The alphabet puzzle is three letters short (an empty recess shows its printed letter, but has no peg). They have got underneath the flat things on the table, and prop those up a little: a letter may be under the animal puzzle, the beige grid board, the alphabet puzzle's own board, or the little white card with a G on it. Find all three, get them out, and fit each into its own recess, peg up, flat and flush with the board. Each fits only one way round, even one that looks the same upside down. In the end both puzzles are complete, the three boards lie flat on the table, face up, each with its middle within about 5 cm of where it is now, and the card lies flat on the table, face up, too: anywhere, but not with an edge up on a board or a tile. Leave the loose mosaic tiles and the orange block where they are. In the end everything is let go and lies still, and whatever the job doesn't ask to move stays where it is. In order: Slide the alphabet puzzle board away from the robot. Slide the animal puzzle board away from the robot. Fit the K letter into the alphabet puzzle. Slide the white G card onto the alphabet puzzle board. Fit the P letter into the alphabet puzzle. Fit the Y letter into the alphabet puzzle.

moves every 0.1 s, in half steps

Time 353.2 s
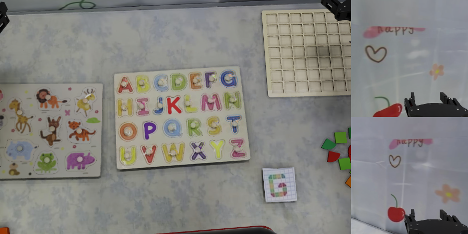C578 R577661350469528591594497534065e583651227 L412657337517525595598501482065e428651217

R495500472487502499500 L511502474487500499500
R488500444472502496500 L519504447471498499500
R491504435470500491500 L521506435467498505500
R492504434468502491500 L518508434467498505500e461488479
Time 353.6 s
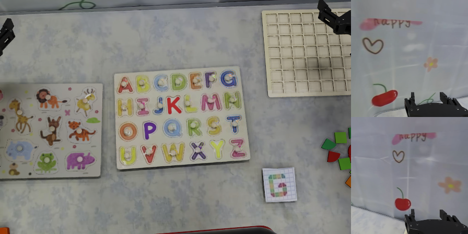C578 R574661339470544585595503532065e586650225 L417658327516542589599495484065e426651215

R492504432468502491500e541482500 L520508433467498505500e452482487
R491502435469502489500e543478510 L514508434466498507500
R494502433468504489500 L518506434465498505500
R491498435470502491500 L522502437467498505500
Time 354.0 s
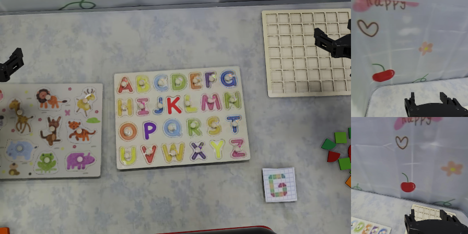C578 R571662326474562574596506528065e593646227 L420659315514561578599493488065e418647215

R491498435470502491500 L522500437469498504500
R489498435468502491500 L520500438469498504500
R487496436470502491500 L522500437467498505500
R487496436472502490500 L524500438467498505500
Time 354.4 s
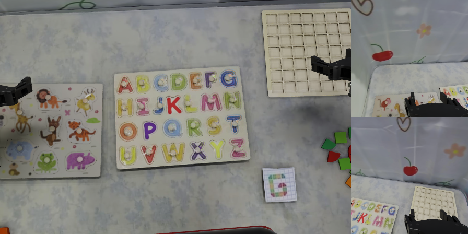C578 R569662311481580556597508523065e599638239 L426660299511580559599491494065e410640225

R486498434470502491500 L523500439469498504500e463448547
R487496436470502491500e526444552 L523500439469498504500e464444543
R489496435470504491500e526440548 L517498437468498507500
R495494435472504490500 L522498437468498507500
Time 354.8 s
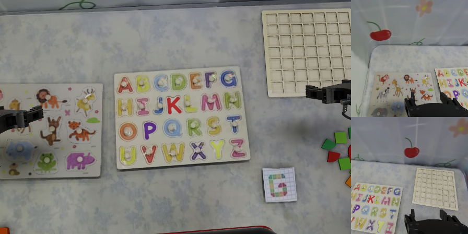C578 R566662296487592537598507516065e602628249 L431661286508592539600491500065e404629235

R491494435472502490500 L519498436468498507500e458420530
R489496435469502489500e523426536 L517498437469498508500e468424528
R496496465484500492500 L508496467484500504500
R498494473487500495500 L508496473486500503500
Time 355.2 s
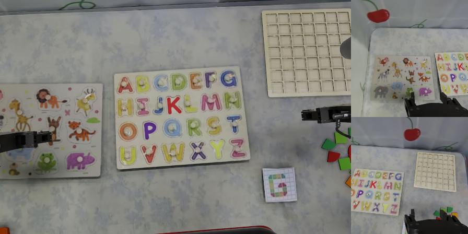C578 R564661287492597522599505514065e605618255 L434661276505597523600495502065e398617239

R494498459483504494500e503462518 L513500462480494504500
R492498460483502494500e507456517 L515500462482498503500e492458516
R498498479490500496500 L507498480490500502500e483460500
R500498483492502497500 L505498485493500503500
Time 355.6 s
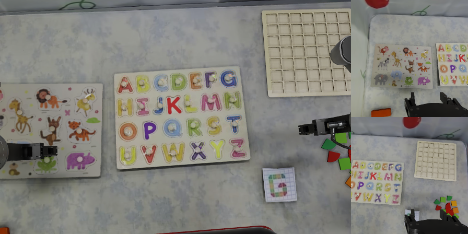C578 R563661280496599511599503511065e605612258 L437661269503599511600497506065e397611242

R497498477492502497500e509466505 L505500481490498502500
R497498477491500495500e514456503 L507500480490500502500e491468504
R501496487494502496500 L506500483492500501500e487460499
R499498487493502499500 L502498488494498502500
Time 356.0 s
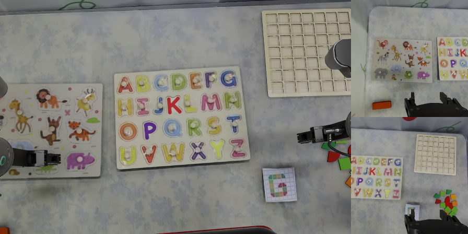C578 R562661275498600505600501509065e606605260 L438661265501600504600498507065e396605243

R498500486493502499500 L504498488494498502500
R498500486492500497500e511458500 L505498487494500500500e494466500
R497500486494500496500e514448498 L504500488494500500500e490458496
R503496497 L498498496
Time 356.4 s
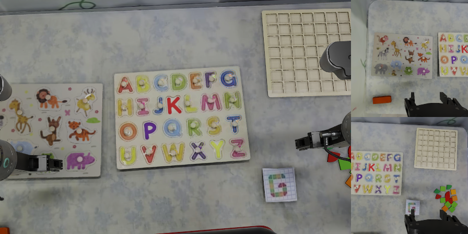C578 R561661273500600501600500508065e607600260 L439661263501600500600499508065e395600243

hold
hold
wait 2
R476518495 L490526496
R453536491 L477552492
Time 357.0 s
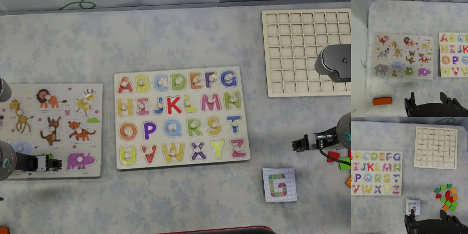C578 R559663272501600500600499507065e605600262 L438664262500600501600500507065e394601241

R443538493e468508528 L475558486498502501500e478518457
R443538493e466506527 L476556488e480514456
R442540496 L470558491
R443538493 L473556487500500500500
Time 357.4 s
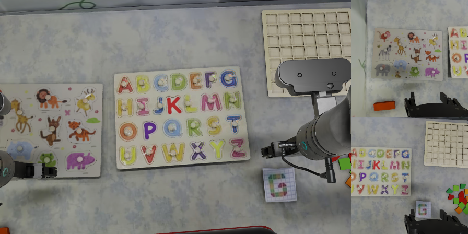C578 R548672270501600500600499507065e597604268 L432676260500600500600500506065e390606232

R442538491 L475558486499502498500
R441542492 L474560489
R442540491 L476558488498500501500
R442538491 L476556488
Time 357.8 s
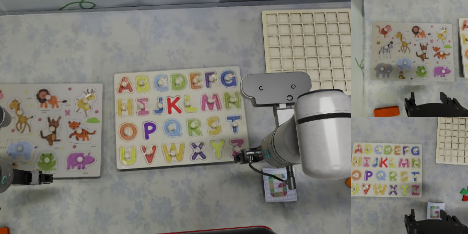C578 R538679268501600501600499507065e588610272 L427687259500600500600500504065e389611224

R440540490 L476560488500502500500
R442538491 L476558488
R442540491 L476558488499500498500
R440542490 L474560489499502498500
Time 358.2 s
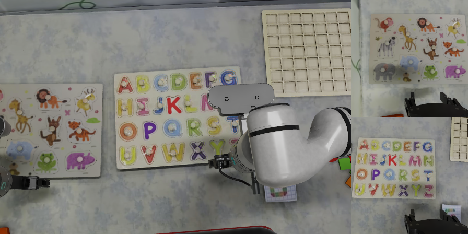C578 R527688266501600501600499507065e577616273 L422699257500600500600500501065e389616216

R442538489 L475556486
R444538490 L488530492
R444540490 L498508496
R448536489
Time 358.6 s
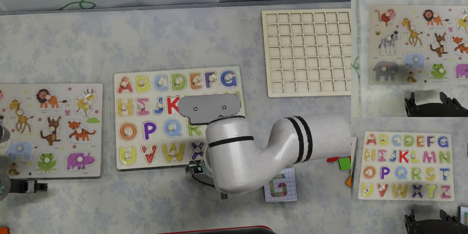C578 R515697264501600501600499508065e566621273 L419705255500600500600500501065e389618213

R465522493
R472518494
R472520496
R474518495 Le505510496
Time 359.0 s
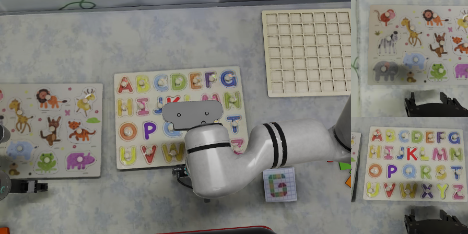C578 R509701263501600500600499508065e560623272 L419705255500600500600500501065e389618212

R480514498 Le505510496
R482512499501500502500
R484510498
R486510497
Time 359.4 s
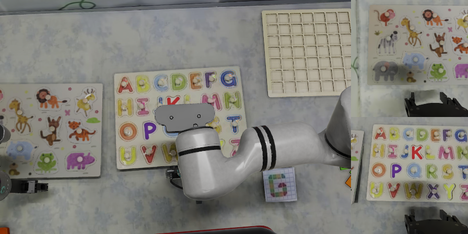C578 R506704262500600500600500508065e557624271 L419706255501600500600499501065e390619212

R487510499
R487508499
R489506500e489490505
R493504499e494488507
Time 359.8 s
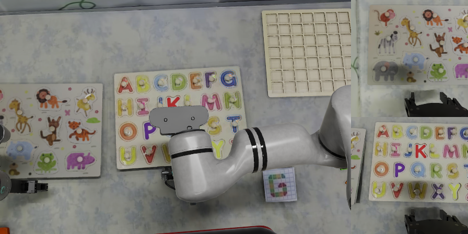C578 R503705262500600501600500508065e555624271 L419705255500600500600500501065e390619212

hold
hold
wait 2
R502520504 L501520502
R502538504 L499538503
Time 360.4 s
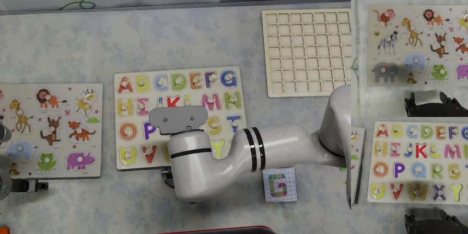C578 R504708263500600501600500508065e555624271 L419708256500600500600500501065e390620212

R500544506 L502546504
R499544509 L502544510
R498526527 L502526527
R495506541e496484510 L505508543
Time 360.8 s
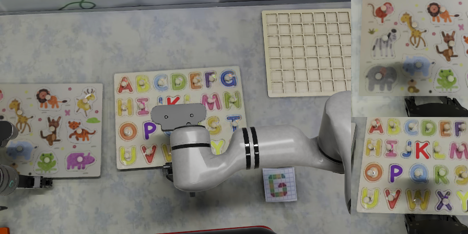C578 R504715266500600500600500508065e556626270 L418715259500600499600500502065e393624215

R493498551e493476514 L505500550
R494498554 L503498550
R495498552 L501498551
R494498550 L501498551
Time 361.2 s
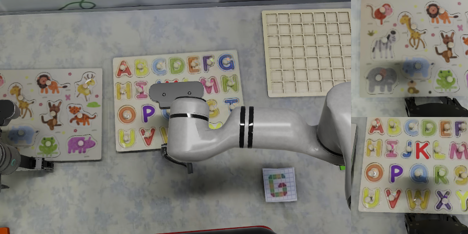C578 R503715277500600500600500508065e554622272 L418715269500600499600500501065e395625223

R495498552 L503498550
R494498550 L503498550
R494498550 L504498552
R492498549 L504498552
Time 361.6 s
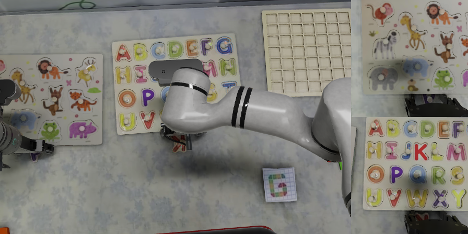C578 R503715287500600501600500508065e551620272 L418715278500600499600500501065e398625231

R492500549 L506498552
R491500547 L506498552
R495476513 L506474521
R497452477 L506452489
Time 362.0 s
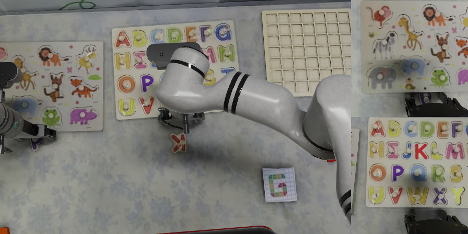C578 R501711293500600501600500507065e549618273 L420712284501600500600499501065e400623236

R502462473 L495462472e483496474
R506482483 L491484473e491504478
R504492483 L496494480
R504494488e504490505 L498494486
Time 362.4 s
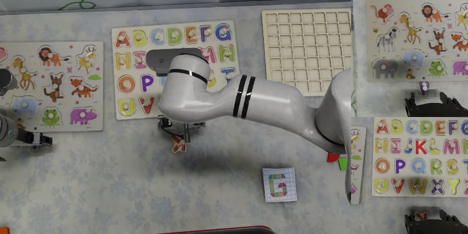C578 R502707288500600501600500507065e552616274 L419708280501600500600499501065e397623232

R504494490e504488505 L497492486
R500492489 L498492486
R501494487 L497494486
R502494488 L497494488
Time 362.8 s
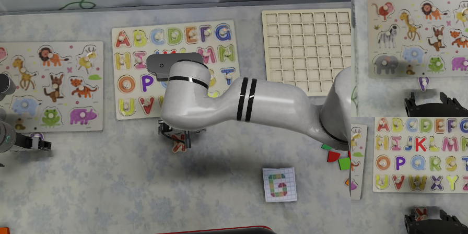C578 R502706286500600501600500508065e553615275 L419706277501600500600499501065e396623230

R502498495 L497496493
hold
hold
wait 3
R512502525499500498494 L499512509
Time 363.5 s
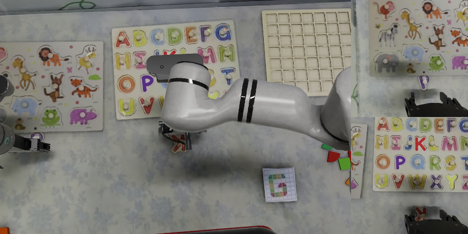C578 R503706286500600501600500508064e553615275 L418706276500600500600500501065e396623229

R525506550500500500494 L500524517
R524506564501502502488 L503528523
R524508564498502501488 L505528524
R515512563498502501488 L504528524
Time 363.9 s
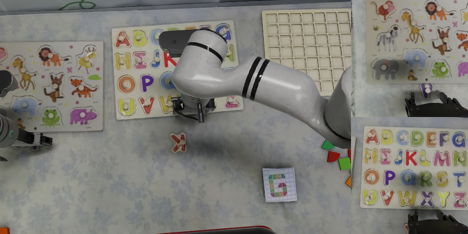C578 R509708299501600500600499509049e553614275 L418712281500600500600500502065e399624232

R507516560501502502488 L505528524
R498522531501500502488 L504516531
R493526505498500501488 L504504537
R491520495498500501488 L505500543
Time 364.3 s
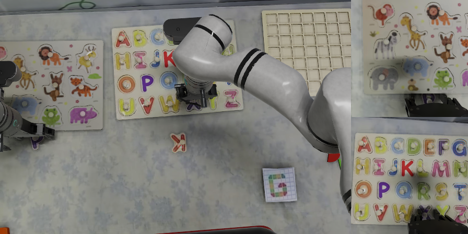C578 R510712305501600501600499509034e549615274 L418714285500600499600500502065e402625237

R492512497499500503488 L504500546
R495504498501500502488 L508476519
R499502498500502500488 L508452488
R500500500500500500488 L498456458
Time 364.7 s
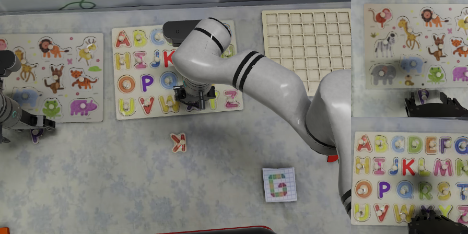C578 R509714305500600500600500508015e548616274 L420709288501600500600499501065e401623239

R498500501500500500491 L492468443
R497500499500500500493 L495486461
R498500501500500500494 L495498487
R499500492500498500495
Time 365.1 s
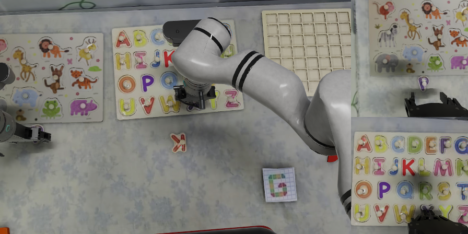C578 R509714305500600501600500508010e549616274 L419706282501600500600499501065e398622234

R498502486500498500495
R504502468500500500504
R506500452
R508500445
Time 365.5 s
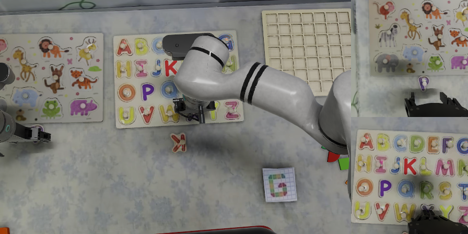C578 R509714297500600501600500508010e554617274 L419706282501600500600499501065e398622234

R509500449
R509502449
R507502448
R507500448
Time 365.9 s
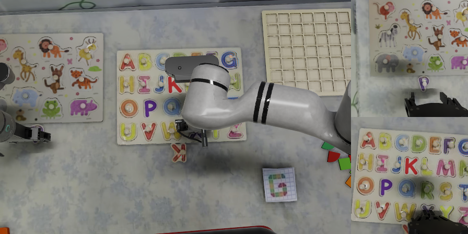C578 R510714286500600501600500508010e559619274 L419706282501600500600499501065e398622234

R508500445
R506500461
R505500474
R502500488500500500514
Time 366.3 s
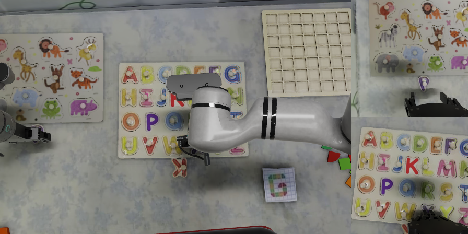C578 R511714279500600501600500508011e562620273 L419706282501600500600499501065e398622234

R502502495498500501512
R502500499498500501508
hold
hold
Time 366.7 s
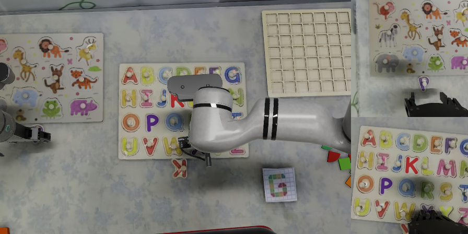C578 R511714279500600500600500509021e562620273 L419706282501600500600499501065e398622234

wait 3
R498478501
R498456501
R498468475496490491508
R503488454493484483508
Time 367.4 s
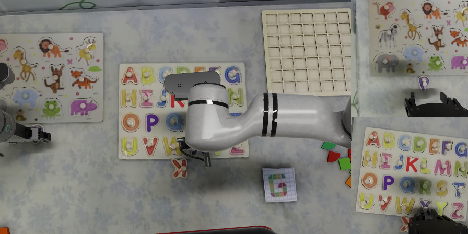C578 R511708276504600498599496512026e560617275 L419706282501600500600499501065e398622234

R498498447491484484505
R499500470496490491500
R500500474495492493500
R502498473494492491500
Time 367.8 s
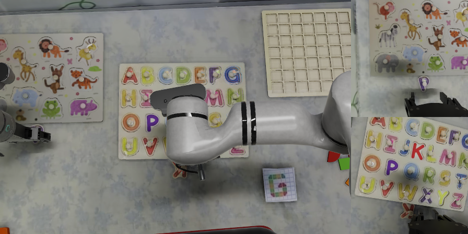C578 R511708269512599495598490519028e553617274 L419706282501600500600499501065e398622234

R499498472494490491500
R499500477495492493500
R501500482498494494500
R502500484498494494500
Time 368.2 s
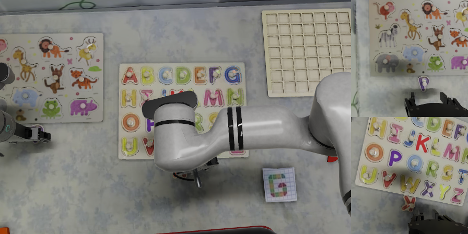C578 R511707265516598493596486524028e550617274 L419706282501600500600499501065e398622234

R501500482496494495500
R500500483496494495500
R501500487498496494500
R501500491494466500500
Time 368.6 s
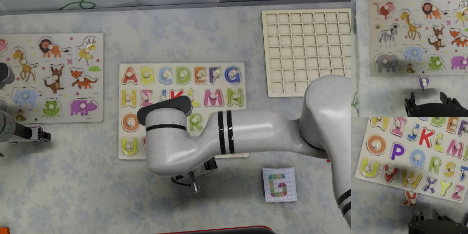C578 R511707262520598491593484533028e546617273 L419706282501600500600499501065e398622234

R500500496487436505500e493484505
R499500498485428506500e494482507
R500500504486430508500
R501500502486430508500
